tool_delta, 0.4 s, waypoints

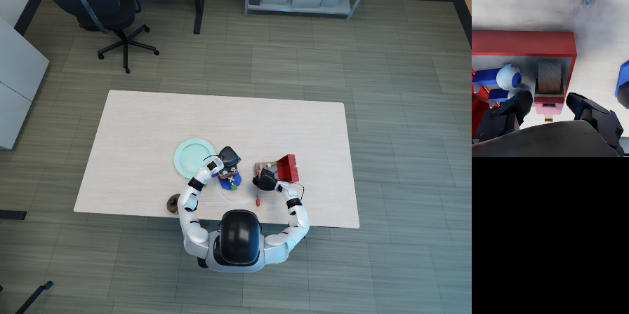R 153 1070 255, -6 79 61, -100 1 -10, 40, tips -10 57 131, -12 105 130, -47 41 57. L -12 983 294, 1 100 1, 90 -2 44, 18, tips 2 72 121, 2 97 128, 45 46 56. Camera 1132, 1 95 32, 100 -1 0

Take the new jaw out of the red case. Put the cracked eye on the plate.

R501500504499499500508t500501500i500499500 L498499506501500500496t500499500i500501500
